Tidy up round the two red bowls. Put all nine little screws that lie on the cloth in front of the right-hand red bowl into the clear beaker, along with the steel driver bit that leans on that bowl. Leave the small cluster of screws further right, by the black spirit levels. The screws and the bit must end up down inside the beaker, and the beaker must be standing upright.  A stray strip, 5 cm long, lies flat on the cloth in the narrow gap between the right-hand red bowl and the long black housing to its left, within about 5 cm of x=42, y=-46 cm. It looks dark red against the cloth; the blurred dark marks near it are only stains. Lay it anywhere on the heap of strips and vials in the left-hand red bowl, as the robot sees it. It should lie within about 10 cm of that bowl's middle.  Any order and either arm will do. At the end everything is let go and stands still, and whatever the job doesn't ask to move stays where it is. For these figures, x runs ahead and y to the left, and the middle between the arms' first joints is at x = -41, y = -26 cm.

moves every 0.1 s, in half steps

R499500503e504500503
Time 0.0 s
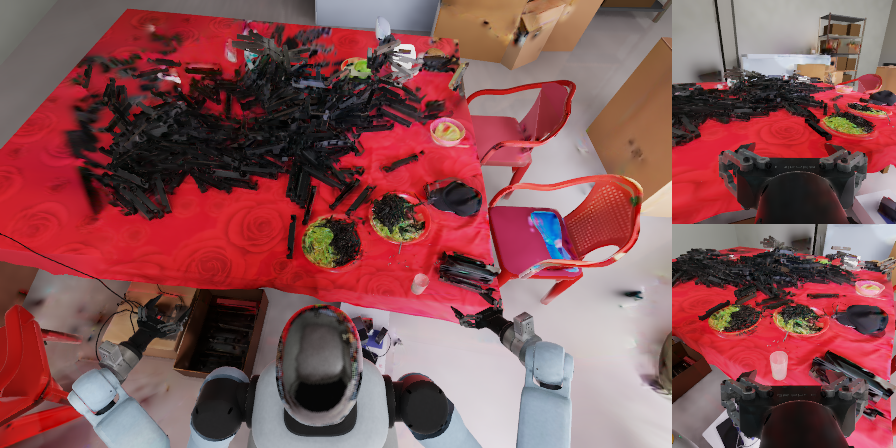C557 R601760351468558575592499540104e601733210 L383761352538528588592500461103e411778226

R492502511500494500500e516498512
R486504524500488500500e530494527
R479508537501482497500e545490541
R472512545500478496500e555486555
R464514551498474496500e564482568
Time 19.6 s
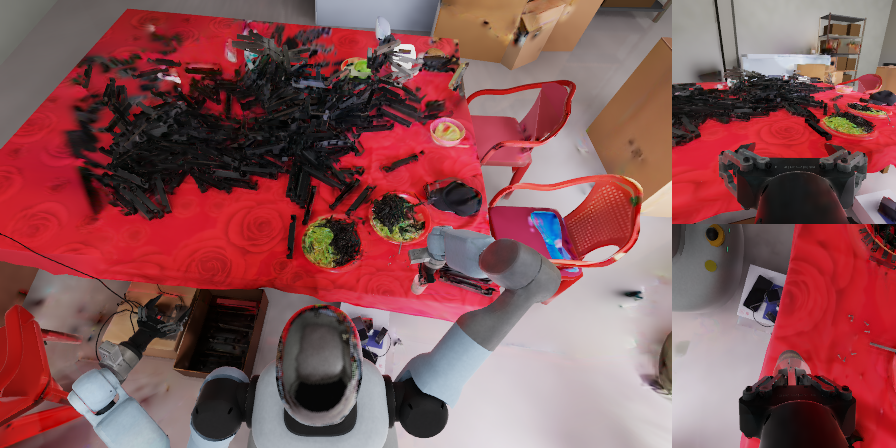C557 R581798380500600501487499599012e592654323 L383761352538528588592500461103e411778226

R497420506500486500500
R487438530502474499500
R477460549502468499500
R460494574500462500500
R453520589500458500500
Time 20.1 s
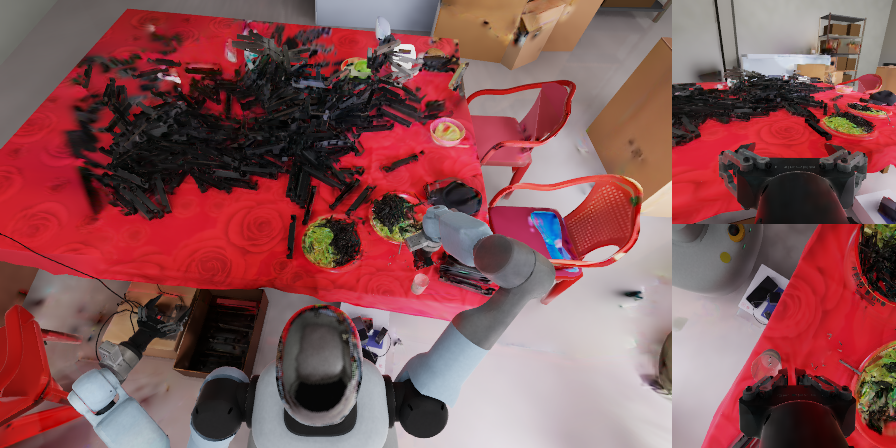C557 R576788389499600502464498593012e588651323 L383761352538528588592500461103e411778226

R451550595499456498500
R453568594499458498500
R455574586500464500500
R460570581500468500500
R470550562500482500500
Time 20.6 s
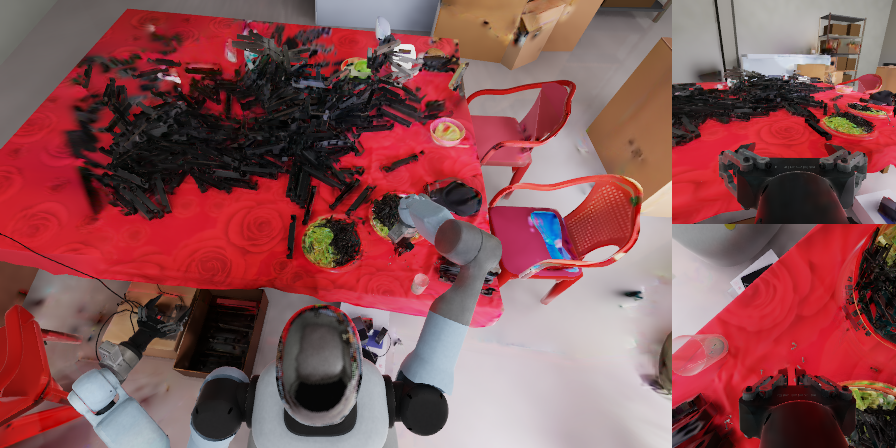C557 R563804412499600501431499573012e575669344 L383761352538528588592500461103e411778226

R477536546502494499500
R491516525e500528513
R495506507e509514504
hold
hold
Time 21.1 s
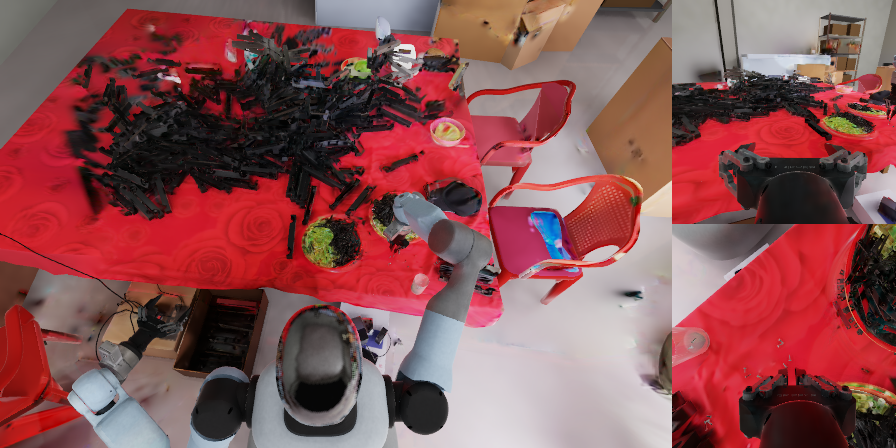C557 R561807417500600501430499571012e574674348 L383761352538528588592500461103e411778226

hold
R493514492
R486526487
R487528484
R491520491
R496512497
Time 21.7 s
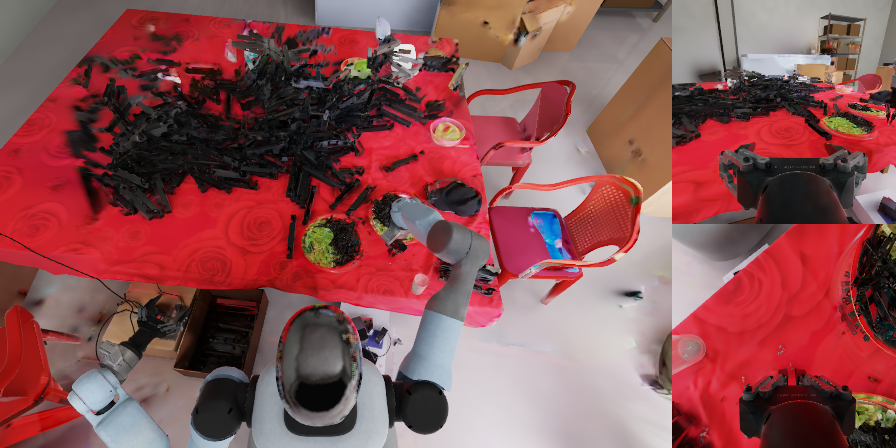C557 R559812415500600501430499572012e574676349 L383761352538528588592500461103e411778226

R497508499e508512502
R498504501e509510500
hold
hold
hold
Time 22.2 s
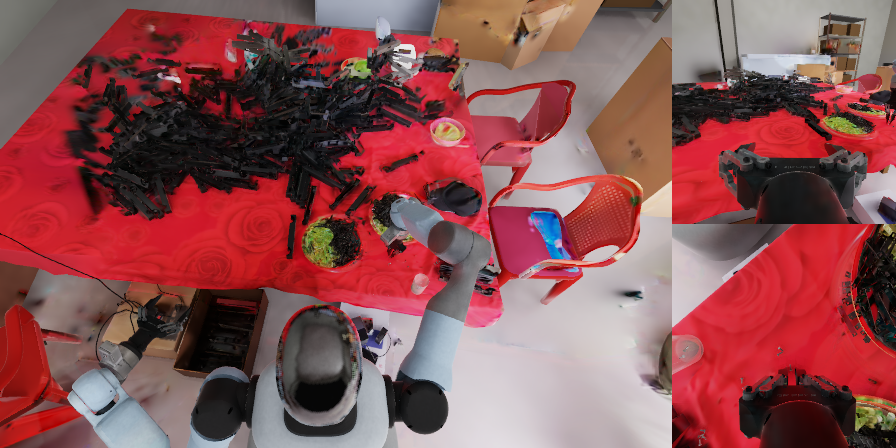C557 R559813415500600501430499572012e575677349 L383761352538528588592500461103e411778226

R500502500498500501493
R500504500498500501493
hold
hold
R499476498
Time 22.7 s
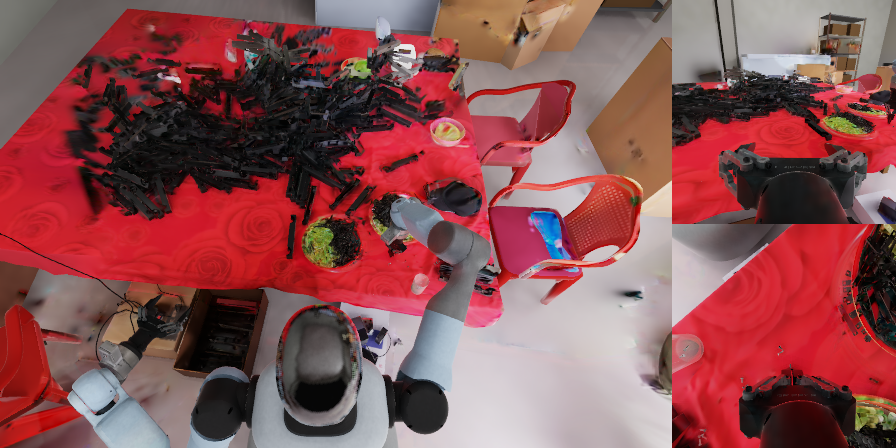C557 R559813414500600501430499572004e575676348 L383761352538528588592500461103e411778226

R500450496
R514426479500496500500
R526418461502492499500
R542426439500486500500
R544434426498484501500e564444424
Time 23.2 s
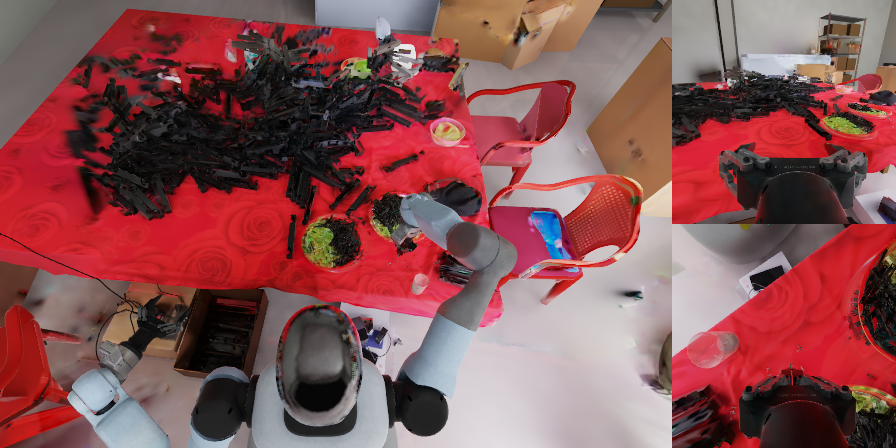C557 R565796405500600501425499566004e583664337 L383761352538528588592500461103e411778226

R548444417498484501500e571454416
R547450411501482502500
R547472411501484502500
R547494411498486501500
R535504431498490501500
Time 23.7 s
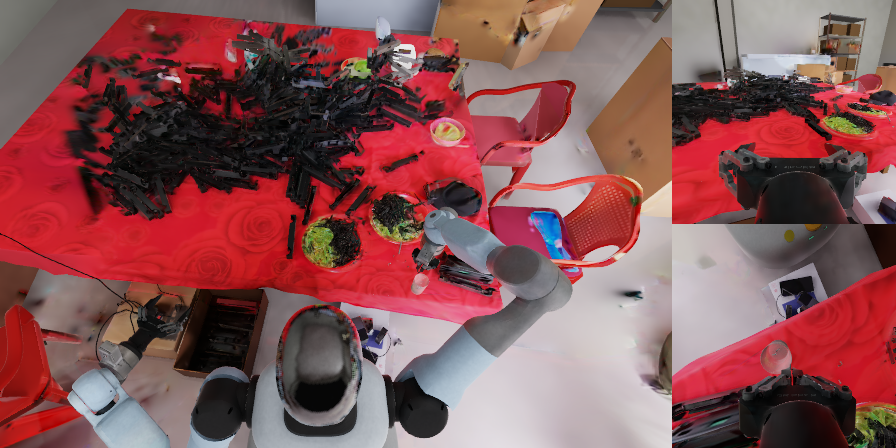C557 R579789385500600501417499556004e598656318 L383761352538528588592500461103e411778226

R522504452
R510500476
R505498493e513508491
R501496502e510506497
hold
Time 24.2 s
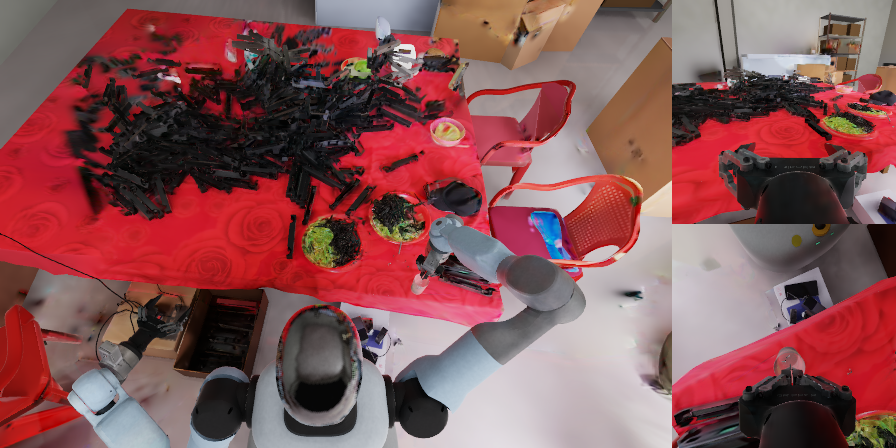C557 R580789380499600501416499555004e603657313 L383761352538528588592500461103e411778226

hold
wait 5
R502522499
R505544497
R503562494
R501568497
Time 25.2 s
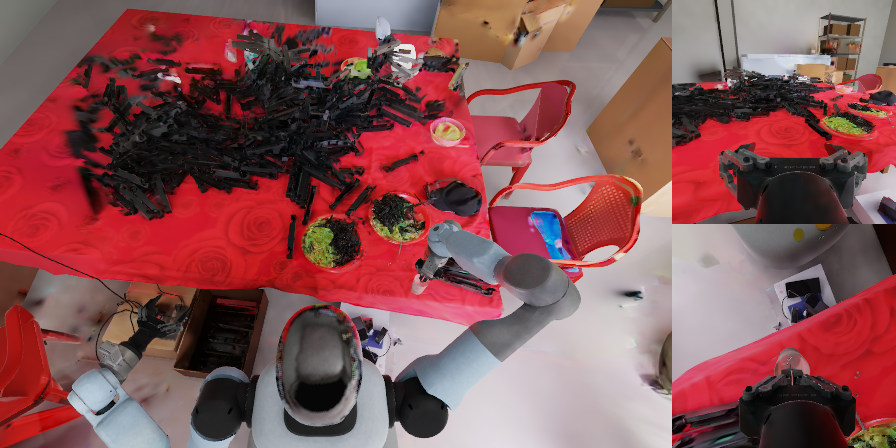C557 R581798380499600501416499554004e603661316 L383761352538528588592500461103e411778226

R498558496
R500544496
R500522500
R500508500
hold
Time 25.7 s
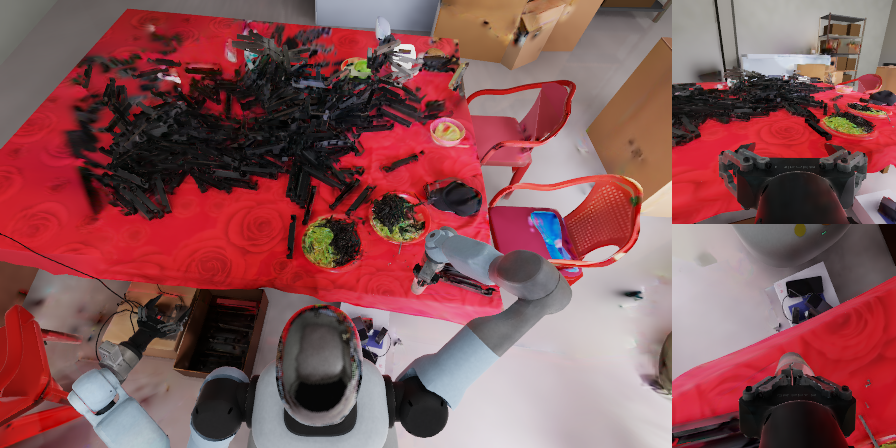C557 R581805380499600501416499555004e604665320 L383761352538528588592500461103e411778226

hold
hold
R500500500500500500509
R500500500500500500509
R500470500500500500507
R500442500
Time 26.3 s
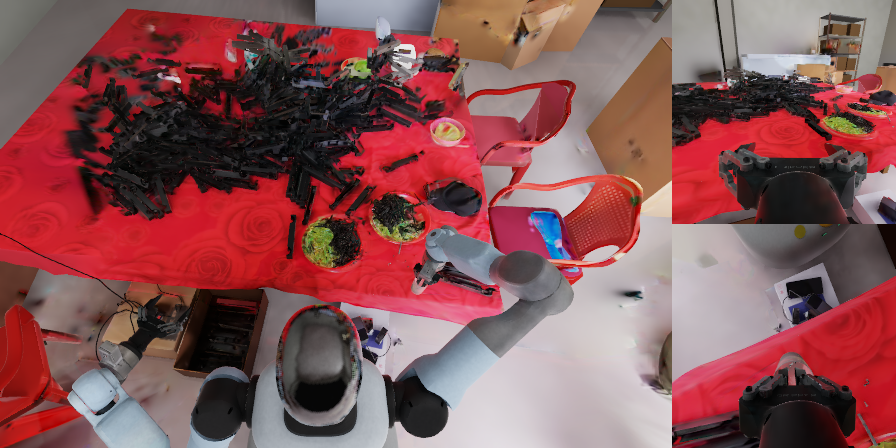C557 R581802380499600501416499555012e603663319 L383761352538528588592500461103e411778226

R499422507500498500500
R497420506500496500500
R488440532502492499500
R479460553502488499500
R469496576500486500500
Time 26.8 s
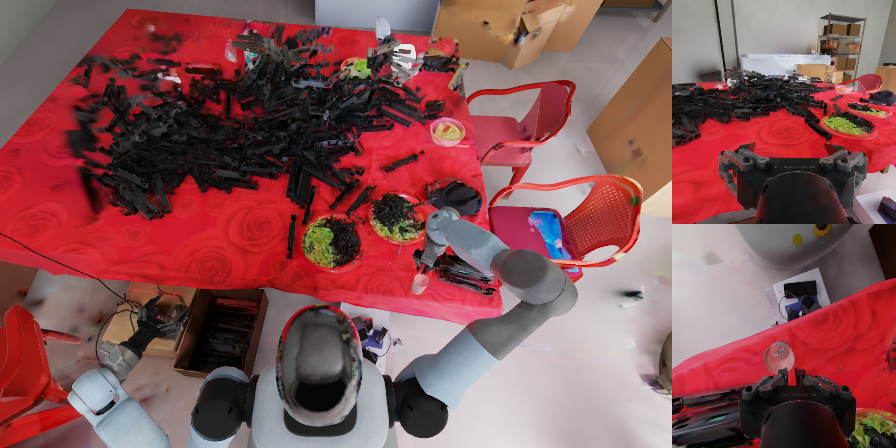C557 R577788387499600501413498549012e599659319 L383761352538528588592500461103e411778226

R463520595500486500500e461540583
R459552600499486498500e458560594
R459568597501486497500
R459574588500488500500
R464568585500490500500
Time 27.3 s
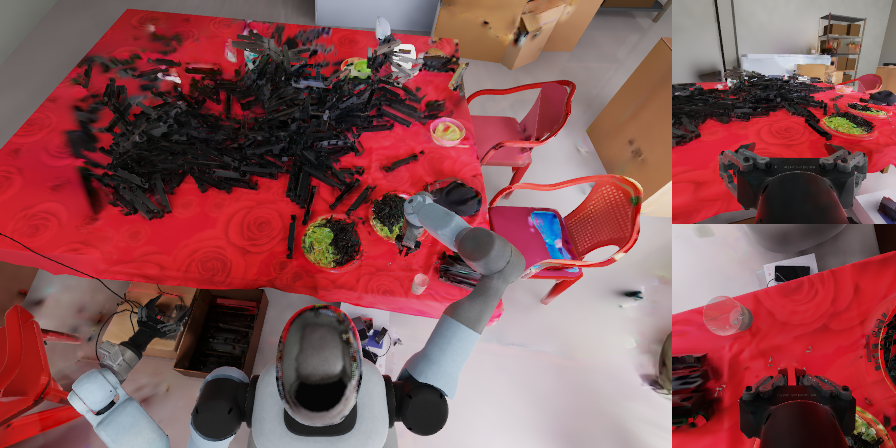C557 R567802410499600500407499537012e588672339 L383761352538528588592500461103e411778226

R476550565500494500500
R484534545
R495516523
R496504509
hold
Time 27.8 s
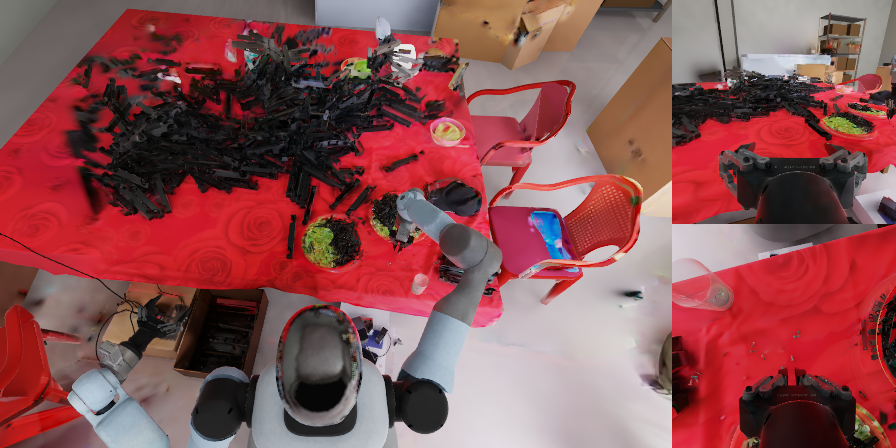C557 R564808418499600500407499536012e582680347 L383761352538528588592500461103e411778226

hold
R496500500
R496500500
Re506504499
Re508504498
hold
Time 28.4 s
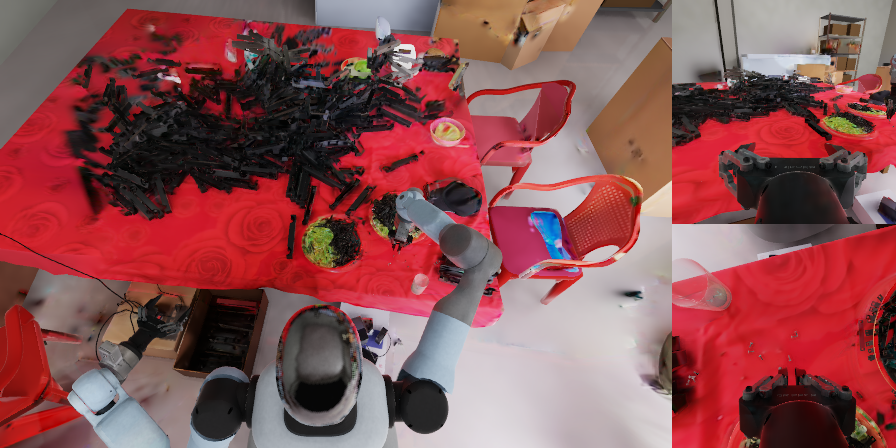C557 R563807418499600500407499536012e582680347 L383761352538528588592500461103e411778226

hold
hold
R498514488
R494526476502498499500
R489528476
R492520486
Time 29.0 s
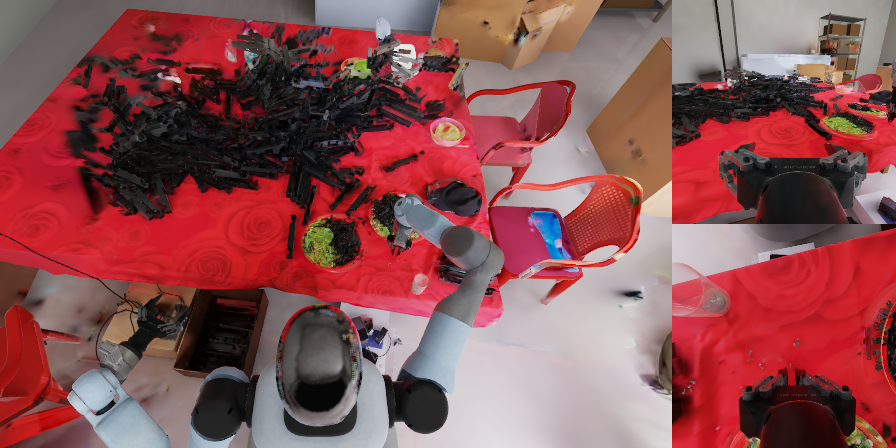C557 R563812415499600501406499535012e583681346 L383761352538528588592500461103e411778226

R498512496
R497508499
R497504499
hold
hold
hold
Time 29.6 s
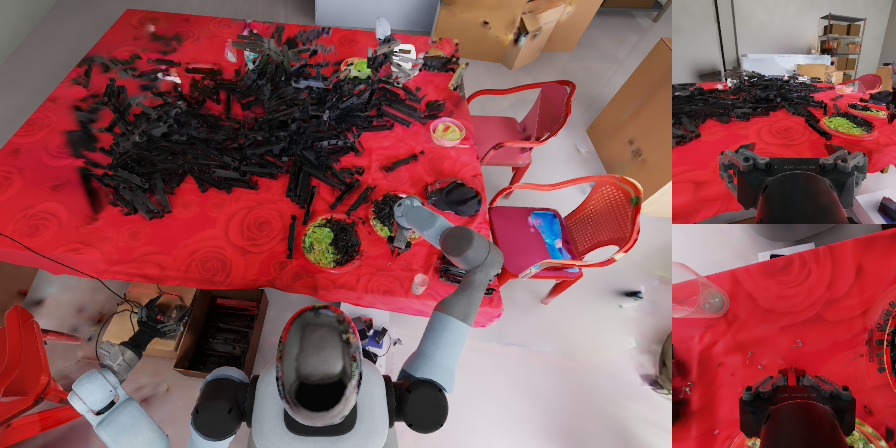C557 R563813415499600501406499535012e583682347 L383761352538528588592500461103e411778226

R497502499500500500493
R497504499500500500493
R499504498
hold
R498478496
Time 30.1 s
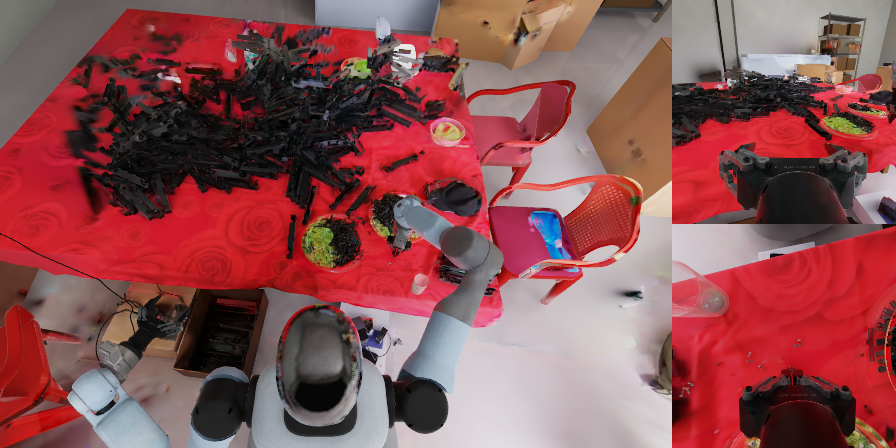C557 R562813415499600501406499535004e584681346 L383761352538528588592500461103e411778226

R500452496
R515424481500504500500
R528416464502508499500
R538424441502510499500e562446430
R538432427500512500500e568454420
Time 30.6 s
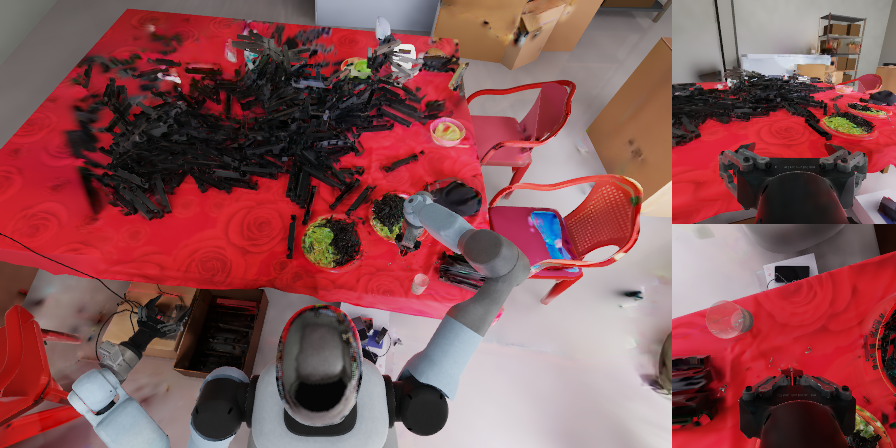C557 R568796405500600501409499541004e592670335 L383761352538528588592500461103e411778226

R539442417500512500500
R542446414500512500500
R544470410500512500500
R545492414500510500500
R533504430500506500500
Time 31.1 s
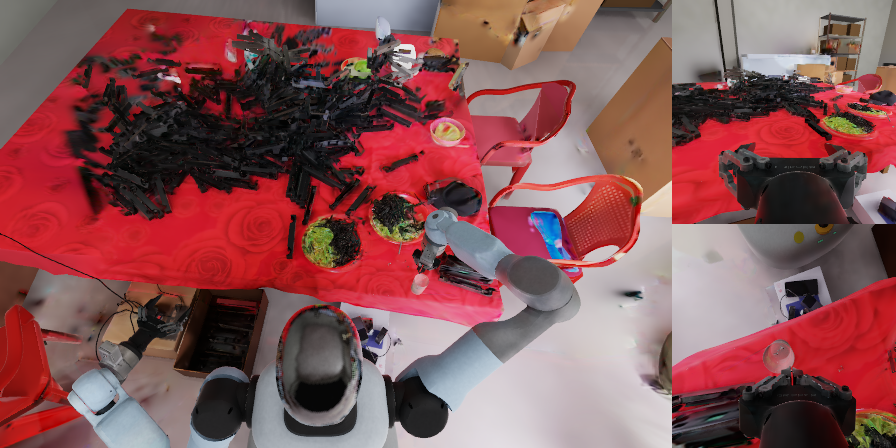C557 R579789384500600501413499550004e607664315 L383761352538528588592500461103e411778226

R523502454e540514451
R511498478e522510474
R502496495
R502496504
R502496504
R502496504
R502496504
R502496504
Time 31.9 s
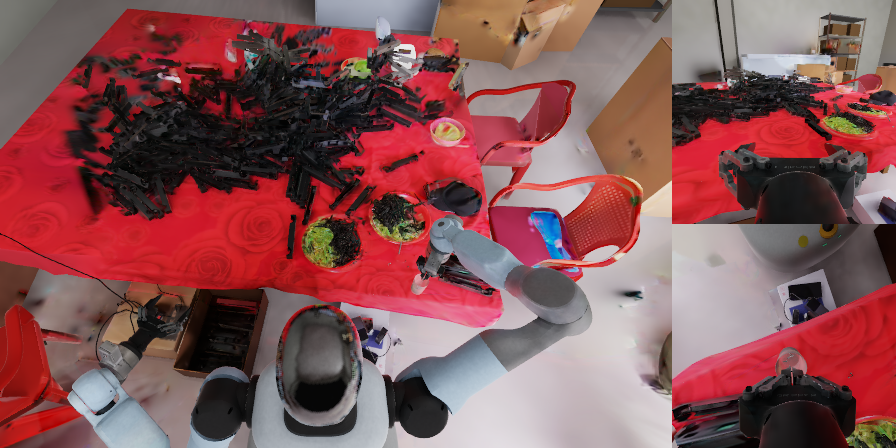C557 R581789380499600501414499550004e611666310 L383761352538528588592500461103e411778226

hold
hold
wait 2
R500522500
R501544502
R501564497
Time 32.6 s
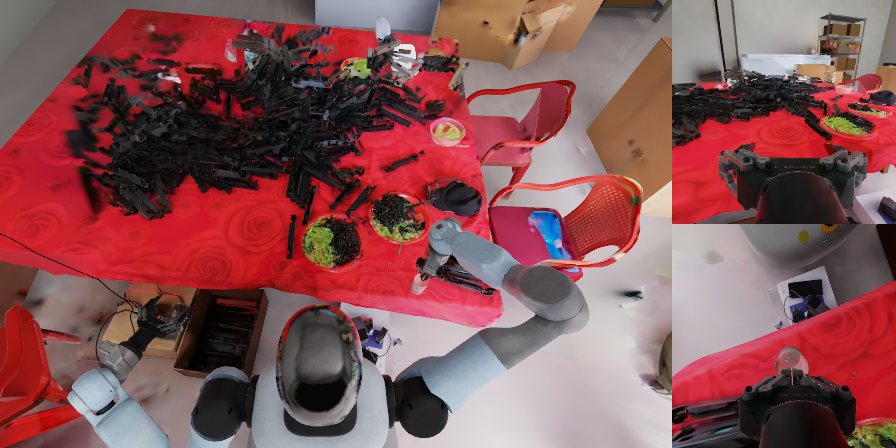C557 R581795380500600502414499550004e611667312 L383761352538528588592500461103e411778226

R499568498
R498558496
R498546496
R499524498
R499508498
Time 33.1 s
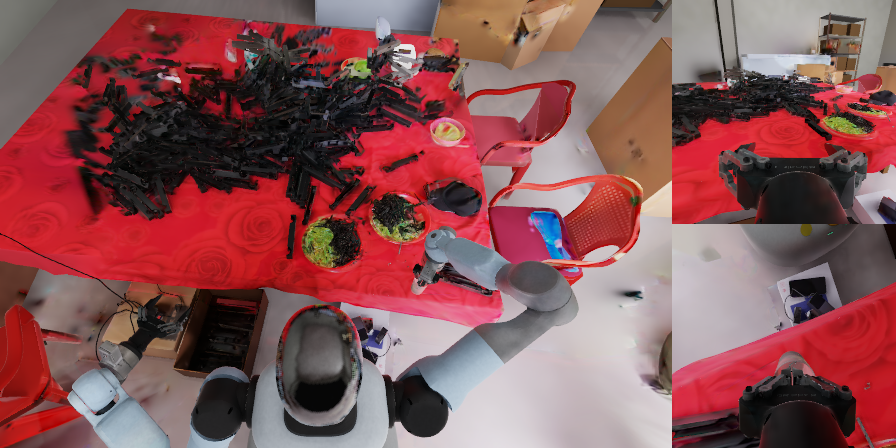C557 R581805380500600501414499551004e611672317 L383761352538528588592500461103e411778226

hold
hold
R498500501498500501509
R498500501498500501509
R500474500500500500506
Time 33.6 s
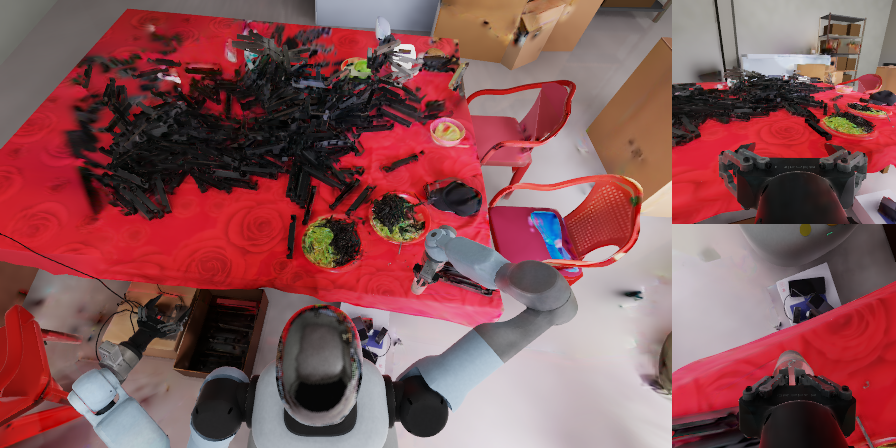C557 R582804380500600500414500551011e611671317 L383761352538528588592500461103e411778226

R499446498
R496426505
R496422505501498502500
R482440521501492502500
R469458540500490500500
